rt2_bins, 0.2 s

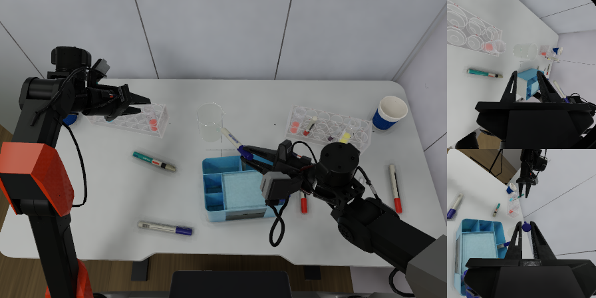R 290 -46 273, 46 87 -17, 64 -20 74, 15. L 446 204 204, 38 -64 -67, 8 -70 71, 38. Camera 5 -5 853, 45 1 -89, 1 -100 -1

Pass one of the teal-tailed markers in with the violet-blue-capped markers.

0 125 125 128 128 138 119 255 134 139 125 139 118 127 158
